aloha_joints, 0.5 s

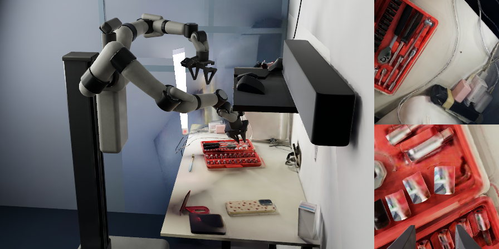R joints -47 -2 -58 -67 1 52 -33, 544 113 73, 29 30 -91, 94 -24 23, 26. L joints -75 77 -54 -128 3 -5 -92, 353 177 336, -3 1 -100, -70 71 3, 89. Camera 489 -1752 825, -10 93 -34, 99 10 0
[-1.304, 1.346, -0.944, -2.225, 0.060, -0.083, -1.608, 0.99, -0.829, -0.043, -1.015, -1.164, 0.024, 0.908, -0.583, 0.29]

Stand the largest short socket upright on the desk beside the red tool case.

[-1.384, 1.329, -1.028, -2.182, 0.069, -0.109, -1.575, 0.99, -0.809, -0.141, -0.973, -1.009, -0.043, 0.839, -0.589, 0.30]
